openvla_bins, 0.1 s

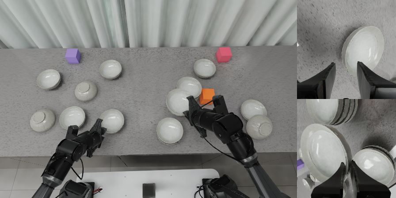R 152 59 715, -28 -7 96, 39 90 17, 8. L -198 148 787, 20 -7 98, 32 -94 -13, 32. Camera 850, 0 -44 -90

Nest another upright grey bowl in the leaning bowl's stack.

126 146 129 129 123 119 0 128 128 128 128 128 128 83
